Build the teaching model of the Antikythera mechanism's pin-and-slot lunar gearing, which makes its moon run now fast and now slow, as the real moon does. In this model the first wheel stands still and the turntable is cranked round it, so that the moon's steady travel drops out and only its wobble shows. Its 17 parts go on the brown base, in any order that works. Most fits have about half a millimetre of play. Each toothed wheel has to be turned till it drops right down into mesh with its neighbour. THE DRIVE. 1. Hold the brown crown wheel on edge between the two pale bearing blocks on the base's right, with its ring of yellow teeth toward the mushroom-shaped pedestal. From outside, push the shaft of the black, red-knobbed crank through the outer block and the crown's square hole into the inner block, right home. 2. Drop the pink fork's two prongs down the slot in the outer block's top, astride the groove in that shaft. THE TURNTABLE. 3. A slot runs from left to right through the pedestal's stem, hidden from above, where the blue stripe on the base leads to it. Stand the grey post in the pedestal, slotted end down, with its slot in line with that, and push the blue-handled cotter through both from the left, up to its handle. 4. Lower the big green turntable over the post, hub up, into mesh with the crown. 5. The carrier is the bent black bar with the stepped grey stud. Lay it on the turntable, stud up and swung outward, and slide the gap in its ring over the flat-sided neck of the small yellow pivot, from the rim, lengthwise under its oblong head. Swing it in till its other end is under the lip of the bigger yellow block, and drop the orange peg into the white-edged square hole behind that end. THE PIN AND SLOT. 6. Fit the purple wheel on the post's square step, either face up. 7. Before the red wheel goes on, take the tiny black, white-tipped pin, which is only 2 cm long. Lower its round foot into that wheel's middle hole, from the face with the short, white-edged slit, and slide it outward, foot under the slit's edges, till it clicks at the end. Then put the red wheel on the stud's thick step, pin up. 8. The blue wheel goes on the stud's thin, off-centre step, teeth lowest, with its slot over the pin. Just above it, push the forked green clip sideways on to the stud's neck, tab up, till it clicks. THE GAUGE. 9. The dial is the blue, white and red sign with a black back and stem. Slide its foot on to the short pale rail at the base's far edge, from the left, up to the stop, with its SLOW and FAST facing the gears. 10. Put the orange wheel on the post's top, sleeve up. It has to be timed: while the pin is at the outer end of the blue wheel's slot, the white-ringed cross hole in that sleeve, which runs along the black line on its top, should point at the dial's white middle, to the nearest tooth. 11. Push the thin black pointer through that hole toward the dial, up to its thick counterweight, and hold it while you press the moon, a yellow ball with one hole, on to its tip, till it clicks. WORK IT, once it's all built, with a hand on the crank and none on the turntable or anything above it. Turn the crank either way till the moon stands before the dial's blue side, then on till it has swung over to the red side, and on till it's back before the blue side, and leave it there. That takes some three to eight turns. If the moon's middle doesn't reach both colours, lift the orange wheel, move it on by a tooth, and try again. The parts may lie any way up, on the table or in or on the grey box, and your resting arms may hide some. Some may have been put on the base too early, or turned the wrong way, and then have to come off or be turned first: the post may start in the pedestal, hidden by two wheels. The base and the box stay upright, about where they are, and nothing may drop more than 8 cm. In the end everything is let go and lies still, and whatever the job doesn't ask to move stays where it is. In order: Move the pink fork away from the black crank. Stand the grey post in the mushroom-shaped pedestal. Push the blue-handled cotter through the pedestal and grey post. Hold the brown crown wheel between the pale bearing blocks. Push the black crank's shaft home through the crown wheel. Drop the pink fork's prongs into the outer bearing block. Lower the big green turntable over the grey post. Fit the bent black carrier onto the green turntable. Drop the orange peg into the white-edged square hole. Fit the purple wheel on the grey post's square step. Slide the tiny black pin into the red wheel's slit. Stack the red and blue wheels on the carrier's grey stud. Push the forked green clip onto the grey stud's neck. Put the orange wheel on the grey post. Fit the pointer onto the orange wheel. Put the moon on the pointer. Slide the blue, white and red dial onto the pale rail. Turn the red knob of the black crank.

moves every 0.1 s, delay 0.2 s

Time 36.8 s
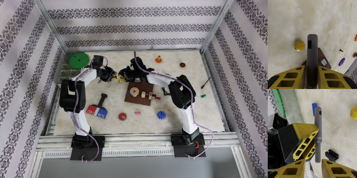C560 R471709391419554524547584472019 L464720399552577538550437560013

R498505496497498499500 L499502503
R499501498
R499498500
hold
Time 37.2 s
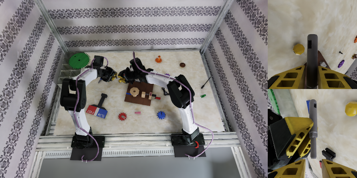C560 R470712389419556520549582469019 L464721400552576539549436560013

hold
hold
R499504502500501501500
R498506504500501502500
R499505505
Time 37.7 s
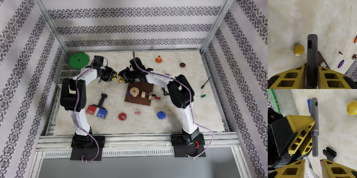C560 R470712389419556520549582469019 L464721400552576539549436560013

R499502504
R495500505502501503500
R492499507503502503500
R492500507503501502500
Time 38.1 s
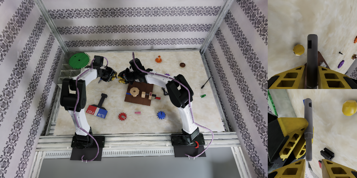C560 R470714389419556519549581467019 L464721400552576539549436560013

R491499506503501502500
R490498507503501502500
R490499506503502502500 L502499498
R491500507503502502500 L502499498
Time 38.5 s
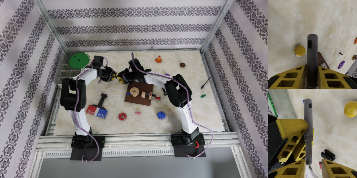C560 R468716390419556519548581467019 L463721400552576539549437560013

R492500507503502502500 L501499498
R494498508503502501500 L502499498
R497497508503502501500 L502499499
R498496507503502501489 L501499499
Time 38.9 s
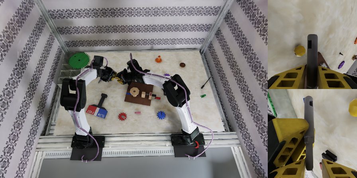C560 R465717390419555518548581467019 L463721400552576539549437560013

R499496506503502501489
R500498506503502500495
R501500505502503500500 L501499499
R501500505502502500500
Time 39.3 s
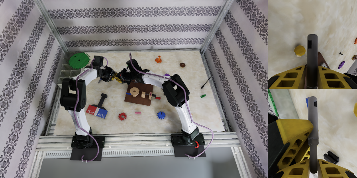C560 R465716390418554518547582468009 L463721400552576539549437560013

R501500504502502500500
R501499504
R501499504
R501500504502502500492
R500500504502502500492
R501499504502502500493
R501500504
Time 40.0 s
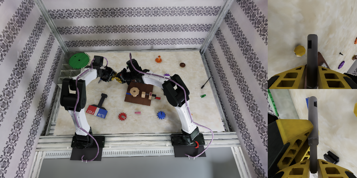C560 R465716390418554518547582468008 L463721400552576539549437560013

R501499504
R501499503
R501500503
R502499503
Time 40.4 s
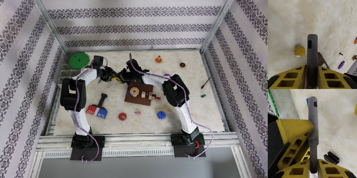C560 R465716391418554519547583469008 L463721400551576539549437560013

R502499503
R502500502
hold
hold
hold
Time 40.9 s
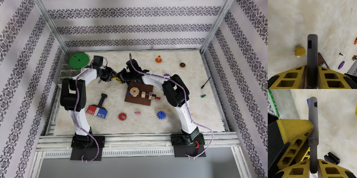C560 R464716391418554520547583469008 L463721400551576539549437560013

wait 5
L501500498499500500514
L501500499499500500510
L501500499500500500507
R499499495498497501493
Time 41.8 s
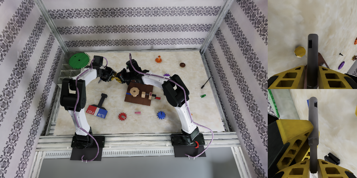C560 R465716392419554523547583469008 L463721400552576538548437561024

R498498495498497501493
R498498495498497501493
R498498495498497501493
R498498495498497501493 L497495497
R499498496498497501493 L494491494501501501500
R499498496498497501493 L491487491500502501500
R499499496498497501493 L488484489
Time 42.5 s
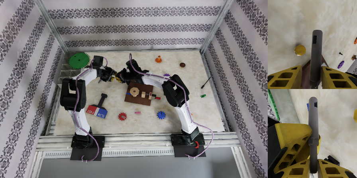C560 R465717392419554523547583469008 L463721399552577538548437561023

R499499497 L486481490
L483478494502500500500
L484483498
R500498501 L489488501503500500500
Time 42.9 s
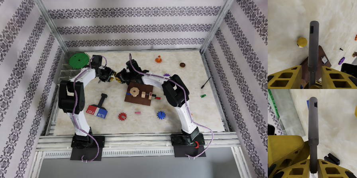C560 R464717390418554520547583469008 L461715395551578537549438562023

R500498502 L493493502503501500500
R500499502 L495494503
L495494504503501500500
L495494504503501500500
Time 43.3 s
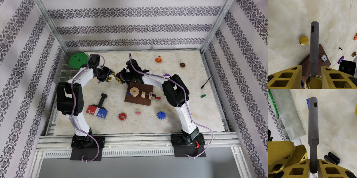C560 R464716391418554520547583469008 L460715395551578537549439562023

L495494504
L496494503
L499495503
L501496502
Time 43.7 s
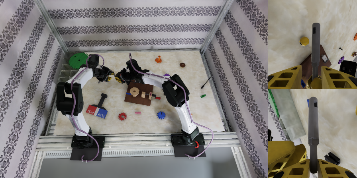C560 R464716391418554520547583469008 L458714395551577537550438561023

L501497502
hold
hold
hold
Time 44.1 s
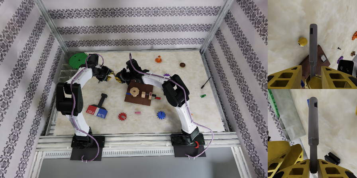C560 R464716391418554520547583469008 L458713396552577538550437560023

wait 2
R507498498493502498493
R515494496485503496493
R521485492478505495493
R524477489474506495493
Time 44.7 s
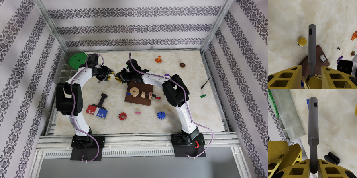C560 R465716391419556519548581466008 L458713396552577538550437559023

R525472482472506495493
R526466476471506495493
R527465470471507495493
R529462467471507496493
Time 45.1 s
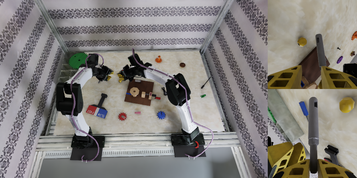C560 R472711391424564510550568447008 L458713396552577538550437559023

R531463465471508496493
R531463465472508497493
R531467465472509496493
R530471463472509496493
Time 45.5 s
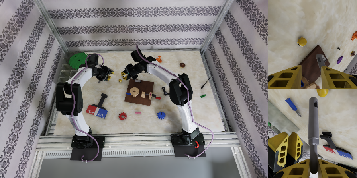C560 R479705386428569499549550429008 L458713396552577538550437559023

R529475462472509496493
R529478461471509496493
R528479463472510496493
R526479465474509497493
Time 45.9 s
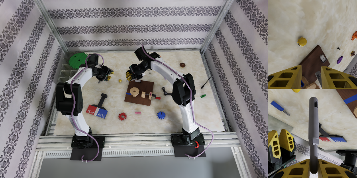C560 R487702380432572489545529416008 L458713396552577538550437559023

R521479469479508498493
R518480471482507498493
R516482472483506498493
R514489475486505498493
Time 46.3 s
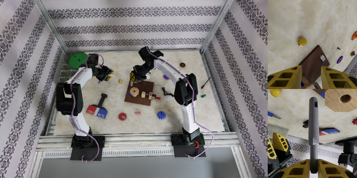C560 R492700376433572482539514409008 L458713396552577538550437559023

R512494477488504499493
R510497479490503499493
R508498481492502499493
R506497483493502500493
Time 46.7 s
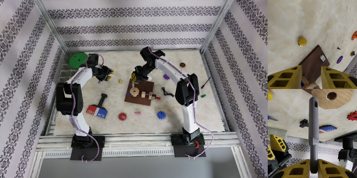C560 R494701373433572479537507407008 L458713396552577538550437559023

R506496484494502500493
R505494485494502501493
R505493486495502500493
R505493486494502500493
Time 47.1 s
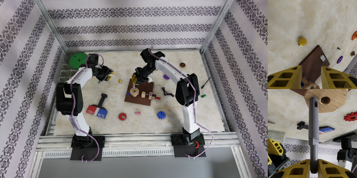C560 R495702373434571478537505407008 L458713396552577538550437559023

R505493486494502500493
R505493486494502500493
R504493488495502500493
R503494491497501500493
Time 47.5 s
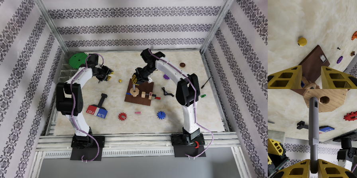C560 R495702372433571477536504407008 L458713396552577538550437559023

R502496494
R502499495
R501501497
R501501498
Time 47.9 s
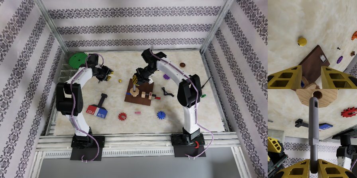C560 R496700370433570477535502406008 L458713396552577538550437559023

hold
hold
hold
hold
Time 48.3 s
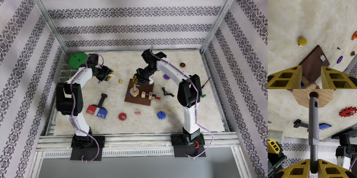C560 R496700369433570476535501406008 L458713396552577538550437559023

R500502500500498500493
R500504500
R499505500500497500493
R498506502501497500493
R498507502501497500493
R497508503
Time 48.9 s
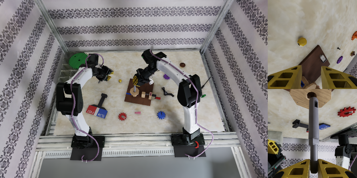C560 R497700369434570475536500407008 L458713396552577538550437559023

R497508503
R498509504
R498510504
R498510503
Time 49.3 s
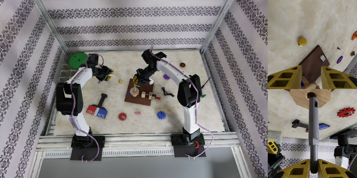C560 R497700368434570475536501407008 L458713396552577538550437559023

R498511503
R497512503
R497512503
R497512503
R497512503
R497512503
R497512503
R497511503
R498510502
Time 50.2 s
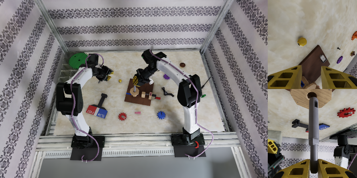C560 R497701369434570475537501407008 L458713396552577538550437559023

R499505501
hold
hold
hold
